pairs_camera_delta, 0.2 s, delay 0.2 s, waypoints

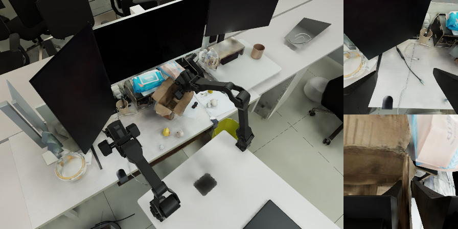R 55 -182 1469, -40 -10 91, 65 -73 20, 13. L -262 103 1064, -45 -12 89, 80 -50 33, 85. Camera 1230, 0 -57 -82

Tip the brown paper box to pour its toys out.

R: position x=+0 y=+2 z=+4 rotation rx=-0.1 ry=+0.1 rz=-0.1 grip=-13 | L: position x=+0 y=+0 z=+0
